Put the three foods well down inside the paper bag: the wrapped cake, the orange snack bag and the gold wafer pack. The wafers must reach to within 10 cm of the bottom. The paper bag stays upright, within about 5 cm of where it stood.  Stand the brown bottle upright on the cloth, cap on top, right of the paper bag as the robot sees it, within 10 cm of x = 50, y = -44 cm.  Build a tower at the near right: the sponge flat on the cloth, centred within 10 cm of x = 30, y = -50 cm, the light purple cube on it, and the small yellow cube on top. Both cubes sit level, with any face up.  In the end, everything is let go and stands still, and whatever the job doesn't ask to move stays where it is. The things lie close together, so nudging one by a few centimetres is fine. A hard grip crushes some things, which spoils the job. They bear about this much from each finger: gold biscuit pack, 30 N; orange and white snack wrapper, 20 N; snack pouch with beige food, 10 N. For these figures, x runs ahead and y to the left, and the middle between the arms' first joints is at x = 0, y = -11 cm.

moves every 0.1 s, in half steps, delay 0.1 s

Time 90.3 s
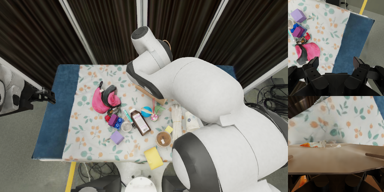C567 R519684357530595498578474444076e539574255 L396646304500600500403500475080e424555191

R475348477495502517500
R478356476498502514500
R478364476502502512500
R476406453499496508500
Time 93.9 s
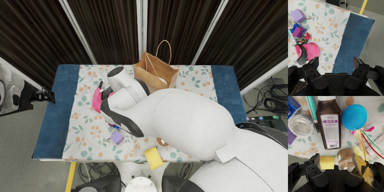C567 R496696295529588463587492549076e535566243 L396646304500600500403500475080e424555191

R498526499501490498500
R498524499502490496500
R498524499502492496500
R498524499502492496500
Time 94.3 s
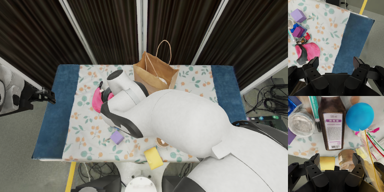C567 R495698294530588463586493551076e535567244 L396646304500600500403500475080e424555191

R498520504503494497500
R500516506503494497500
R501512509503494497500
R501510509503494497500
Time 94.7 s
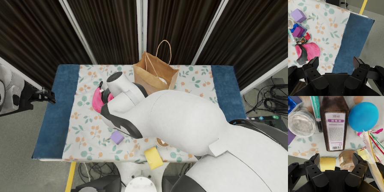C567 R495700293530588463585493552076e534568245 L396646304500600500403500475080e424555191

R501508509503496497500
R499508508503496497500
R500508506
R498506504
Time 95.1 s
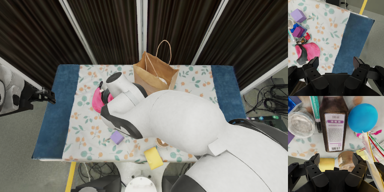C567 R495700293531588464584492554076e534568245 L396646304500600500403500475080e424555191

R498504504
hold
R498498504
R498498504
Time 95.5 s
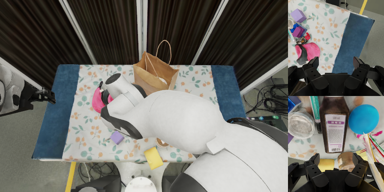C567 R495701293532588465584491554076e534568245 L396646304500600500403500475080e424555191

R498498504
R498498504
hold
hold
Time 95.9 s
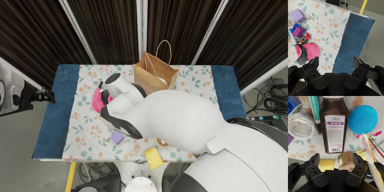C567 R495701294532588465584491554076e534568246 L396646304500600500403500475080e424555191

hold
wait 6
R498510506494500508494
R495522511489500515494
R495536513489500515494
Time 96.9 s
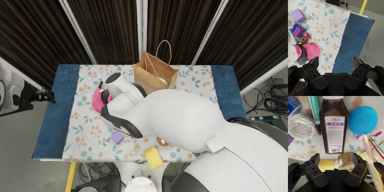C567 R495702294531588465584492554073e534569246 L396646304500600500403500475080e424555191

R492546510489500515500
R486550503493500512500
R484546498494500510500
R484538498496500509500
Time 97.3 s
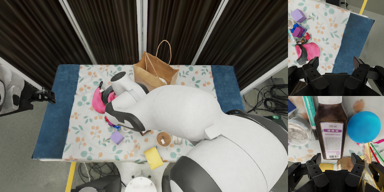C567 R496707296528588461584497554070e535572251 L396646304500600500403500475080e424555191

R487524499499500508500
R490518503500500506500
R494516504
R494516504
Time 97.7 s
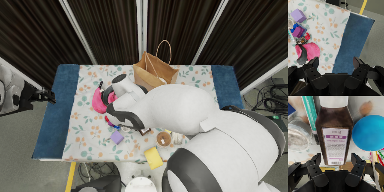C567 R495712295527588460584498554070e534574254 L396646304500600500403500475080e424555191

R496520505
R496522505
R498518506
R500514506
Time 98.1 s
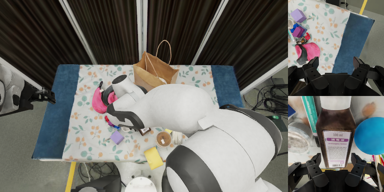C567 R494713295526588460584499554070e534575255 L396646304500600500403500475080e424555191

R500508506
R501506507
R501504507
R501504507
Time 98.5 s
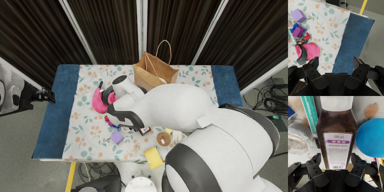C567 R494714295526588459585500553070e534576255 L396646304500600500403500475080e424555191

R502504505
hold
hold
R498500495
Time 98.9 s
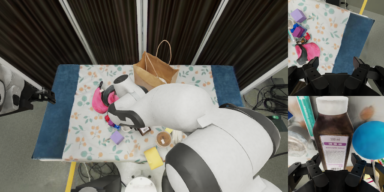C567 R494715296525588460585500553070e534576256 L396646304500600500403500475080e424555191

R496500494
R498498495
R500498496
hold
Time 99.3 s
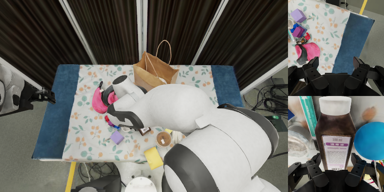C567 R494715296526588461584500554070e533576255 L396646304500600500403500475080e424555191

hold
hold
R500498496
R500498496
R499498497
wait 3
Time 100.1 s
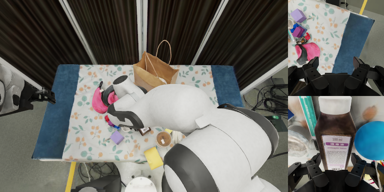C567 R494715296525588460584500554070e533576255 L396646304500600500403500475080e424555191

R500496500500500500460
R500496500500500500460
R500496500500500500460
R503498499500500500460
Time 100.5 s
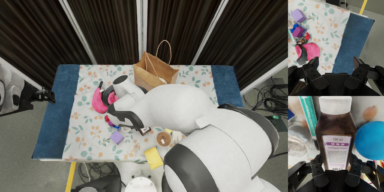C567 R494715296525588460584500554057e533576255 L396646304500600500403500475080e424555191

R503498499500500500460
R502498501500500500460
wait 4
R502450501
R502402501
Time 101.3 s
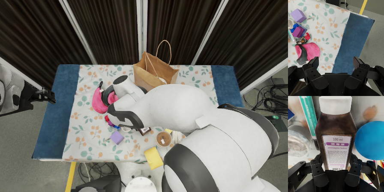C567 R494715296525588460584500554057e533575254 L396646304500600500403500475080e424555191

R503358499507504499490
R501330498512508496490
R502322494525514493490
R505328489532522490490
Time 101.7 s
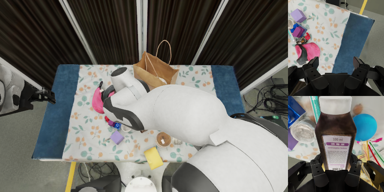C567 R493698298523590462586499551057e536568246 L396646304500600500403500475080e424555191

R513344484538528486490
R520358482541532484490
R541376484541534484490
R560388486542536487490
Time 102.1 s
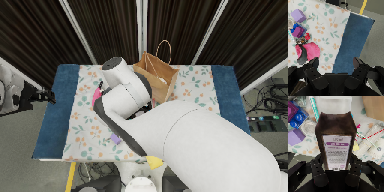C567 R494675298524594477591487539057e539558226 L396646304500600500403500475080e424555191

R583416489540534486490
R598440493538532487490
R595462500535526488490
R599482506536524487490
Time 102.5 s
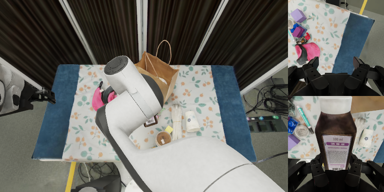C567 R503662297525596489595478521057e543554208 L396646304500600500403500475080e424555191

R601492511537524485490
R594496513534522486490
R596494518536522487490
R598490525537524485490
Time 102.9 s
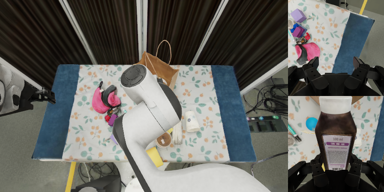C567 R517661298528596500596472506057e545554197 L396646304500600500403500475080e424555191

R589488526536522487490
R589488530536522487490
R591488537536522487490
R584488537534522486490
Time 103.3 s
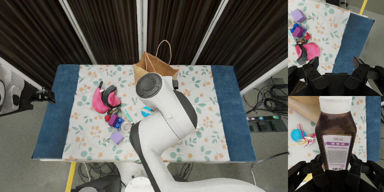C567 R529661301532594511594469490057e545555191 L396646304500600500403500475080e424555191

R584488543536522487490
R583486549536522487490
R575486548533520488490
R576486553533522488490
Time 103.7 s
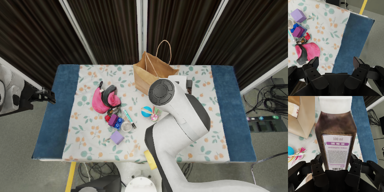C567 R542661307538590521591467475057e544555190 L396646304500600500403500475080e424555191

R575488559536522487490
R565490557533520488490
R564494561532522490490
R564498565532522490490
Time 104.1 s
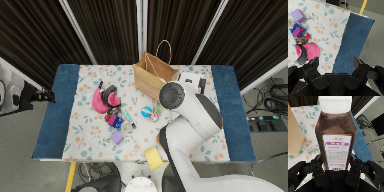C567 R554659314545584530586468459057e542555191 L396646304500600500403500475080e424555191

R557502567530520491490
R559510572529520492490
R561514579531522493490
R553512580528520494490
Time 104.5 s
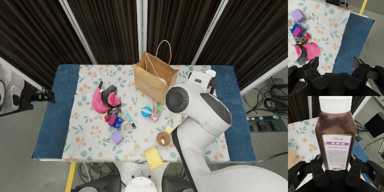C567 R565659319554576537578471445057e541555195 L396646304500600500403500475080e424555191

R552528584530520495490
R549540585531520493490
R543544580530518495490
R533564572530520495490
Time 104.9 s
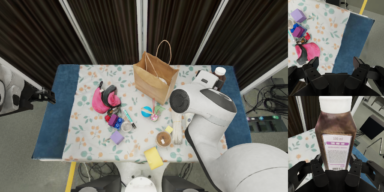C567 R575662326561568541571477433057e543554205 L396646304500600500403500475080e424555191

R528576568533522494490
R520574562531520493490
R507584557530518495490
R500588552530518495490
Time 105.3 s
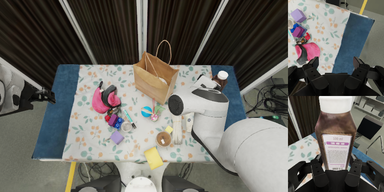C567 R580672329568560542561484423057e549556219 L396646304500600500403500475080e424555191

R495590550533516494490
R489596547530514495490
R485600548526510495490
R485600548523508497490
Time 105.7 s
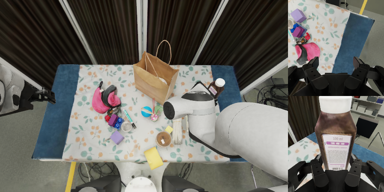C567 R582685330574553542553492416057e555560233 L396646304500600500403500475080e424555191

R487580549520504498490
R489572547516502498490
R493560544514500497490
R493550543512498496490
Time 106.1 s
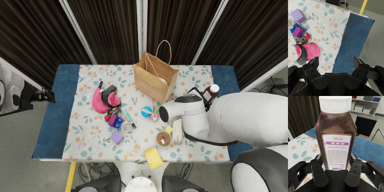C567 R581697330576550541549496413057e560566245 L396646304500600500403500475080e424555191

R491544542512498498490
R491538542512496498490
R491532542512496498490
R492528540512496496490
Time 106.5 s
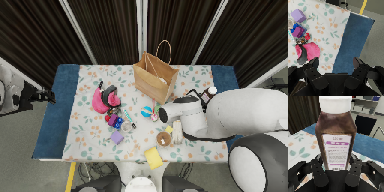C567 R581703331576550540549496413057e562570250 L396646304500600500403500475080e424555191

R490528539512496496490
R490528539512496496490
R490528539512496498490
R490524539512496498490
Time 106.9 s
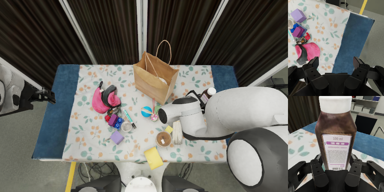C567 R581706331577550541549496413057e562572253 L396646304500600500403500475080e424555191

R490518539512496498490
R491512537512496498490
R491508537512496498490
R491506537512496496490
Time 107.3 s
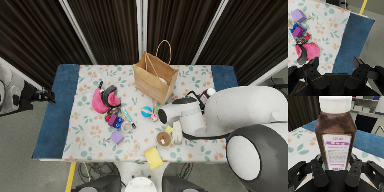C567 R581708331576550541549497413057e563573255 L396646304500600500403500475080e424555191

R492508531510498497490
R493510521
R497508512
R500502504
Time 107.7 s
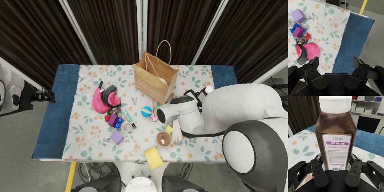C567 R580709336576547544550500413057e562575257 L396646304500600500403500475080e424555191

R504496500
R502496496
R502496496
R500496496
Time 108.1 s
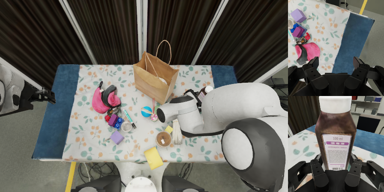C567 R580709336577547544550500413057e563576258 L396646304500600500403500475080e424555191

R500496496
R500496496
R500496496
R500496496
R500496496
R500496496499500502528
R500496496499500502528
R500496496499500502528
R502496496500500500521
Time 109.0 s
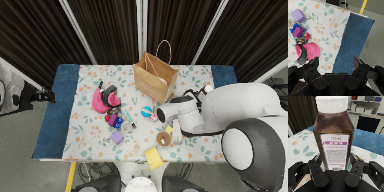C567 R580709336577547544550500413070e563576258 L396646304500600500403500475080e424555191

R502496496500500500509
R502498494
R502500496
hold
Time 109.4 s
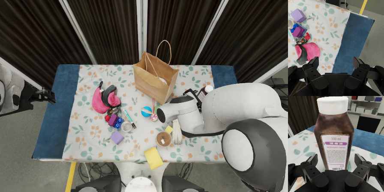C567 R580709336576547544550500413085e562576257 L396646304500600500403500475080e424555191

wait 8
R477486488
R452472474
R432458461
R422446448
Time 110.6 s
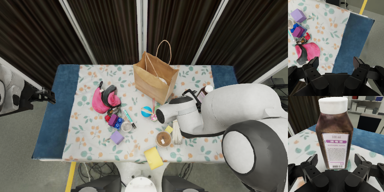C567 R577708335576548545551501414085e561574256 L396646304500600500403500475080e424555191

R439422421502510501500
R463402396505518504500
R472408389506530511500
R471420391510538517500
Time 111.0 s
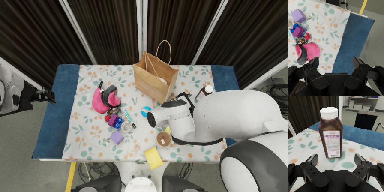C567 R568700325576551541546503411085e556568248 L396646304500600500403500475080e424555191

R478444422510530513500
R466464430511532515500
R457482426509538519500
R461494443506530518500
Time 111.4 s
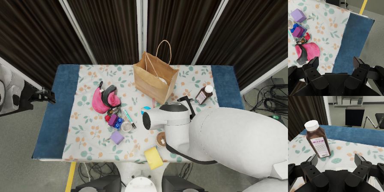C567 R564692313578555530529511405085e550560234 L396646304500600500403500475080e424555191

R451494441508530518500
R445496434509536521500
R434496423510542523500
R426494422512544524500
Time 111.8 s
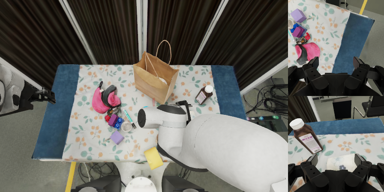C567 R558692304576563518510517402085e547558229 L396646304500600500403500475080e424555191

R444492442510530517500
R446492443510530517500
R443496433511536522500
R434498423511542526500
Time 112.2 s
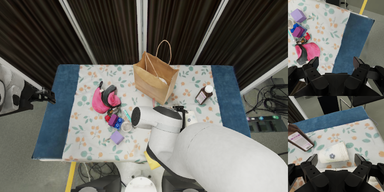C567 R549692295571570508490522403085e544557223 L396646304500600500403500475080e424555191

R427496420511544526500
R446492443510530517500
R446492443510530517500
R440494434511536520500
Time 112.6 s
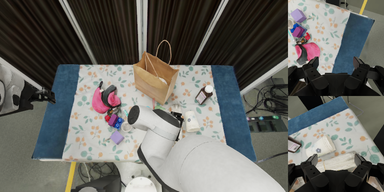C567 R541693286563578498468524408085e541556216 L396646304500600500403500475080e424555191

R430498424512542524500
R425496419513544527500
R425496419513542527500
R427494420515542526500
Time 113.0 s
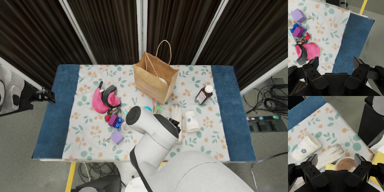C567 R531694276551586489445522419085e539555208 L396646304500600500403500475080e424555191

R429494421515544526500
R429496421515544526500
R431500422515544528500
R435504428513540525500
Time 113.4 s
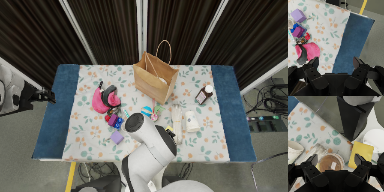C567 R520694265536592485425518436085e538555196 L396646304500600500403500475080e424555191

R446504441511530520500
R459516453507522516500
R467524465505516513500
R471530471502512512500
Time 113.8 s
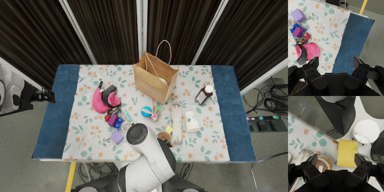C567 R514696258525596486415515450085e539556187 L396646304500600500403500475080e424555191

R473530472501508509500
R470530473497506507500
R466528471495506507500
R465530470494504508500
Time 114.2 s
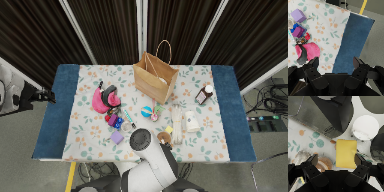C567 R514698256523597489412515454085e539556187 L396646304500600500403500475080e424555191

R462530471492504508500
R463532470492504508500
R463530470492504508500
R466526473492504508500
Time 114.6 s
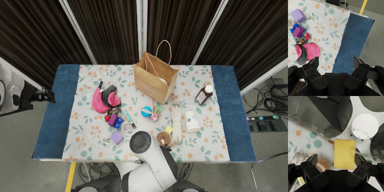C567 R513701255521597489411515456085e539556189 L396646304500600500403500475080e424555191

R469520474491502507500
R471516477491502507500
R471514477491502505500
R470512479491502505500
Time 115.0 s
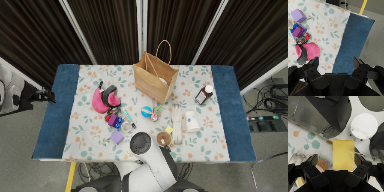C567 R512702255521597489411514457085e539556190 L396646304500600500403500475080e424555191

R473512480493500506500
R479508489494500504500
R484502496
R491498501
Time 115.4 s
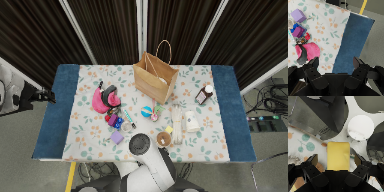C567 R509704252519597486411511457085e539555193 L396646304500600500403500475080e424555191

R496496505
R501496503
R504496502
R506498502
